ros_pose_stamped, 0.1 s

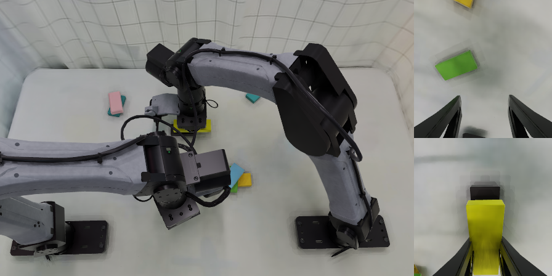R 269 21 39, 0 1 -100, 100 0 0, 30. L 55 55 81, 0 0 -100, -90 -43 0, 55. Camera -89 2 716, 43 -2 -90, -2 -100 1
right_pose: {position: {x: 0.2688, y: 0.0212, z: 0.0391}, orientation: {x: -0.708, y: -0.706, z: -0.003, w: 0.005}}
right_gripper: {position: 0.0304}
left_pose: {position: {x: 0.0553, y: 0.0553, z: 0.0805}, orientation: {x: -0.846, y: 0.532, z: -0.002, w: 0.000}}
left_gripper: {position: 0.0550}

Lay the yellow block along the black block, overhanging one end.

right_pose: {position: {x: 0.2685, y: 0.0214, z: 0.0322}, orientation: {x: -0.711, y: -0.703, z: 0.000, w: 0.001}}
right_gripper: {position: 0.0000}
left_pose: {position: {x: 0.0553, y: 0.0555, z: 0.0808}, orientation: {x: -0.846, y: 0.533, z: -0.002, w: 0.001}}
left_gripper: {position: 0.0555}
